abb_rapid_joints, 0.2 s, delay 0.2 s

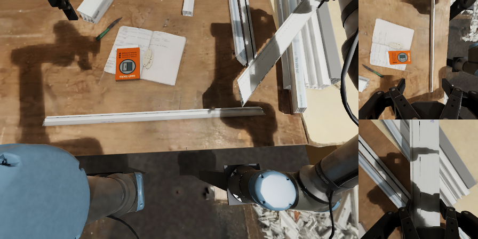R joints -98 -117 -62 -88 84 34, 672 -565 271, 5 -14 -99, -67 -74 7, 64. L joints -85 -95 -68 -114 92 95, 487 226 402, -14 -1 -99, -99 -1 14, 87. Camera 82 0 728, 28 -5 -96, -6 -100 3
T_ROB_R: MoveAbsJ [-98.0,-117.1,-61.6,-88.0,83.9,33.7], vmax, fine, tool0;
T_ROB_R: g_MoveTo 63.6;
T_ROB_L: MoveAbsJ [-84.6,-95.0,-68.2,-113.9,91.7,95.0], vmax, fine, tool0;
T_ROB_L: g_MoveTo 87.1;

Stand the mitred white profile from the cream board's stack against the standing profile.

T_ROB_R: MoveAbsJ [-93.3,-116.1,-63.6,-87.7,84.2,42.8], vmax, fine, tool0;
T_ROB_R: g_MoveTo 24.4;
T_ROB_L: g_MoveTo 87.3;
